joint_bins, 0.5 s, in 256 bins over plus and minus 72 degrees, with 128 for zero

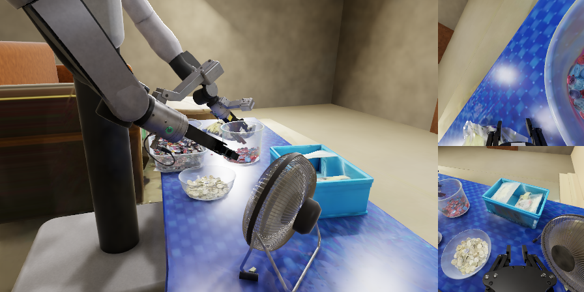R joints -46 59 -19 -92 44 -26 -4, 259 -341 173, 79 24 -56, 28 -96 -2, 22. L joints -34 9 86 -25 -31 12 16, 520 193 31, 67 7 -74, -59 -56 -58, 49. Camera 60 -903 396, 28 90 -33, 95 -30 0

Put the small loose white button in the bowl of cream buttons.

128 128 128 128 128 128 128 76 128 129 128 126 128 129 129 183
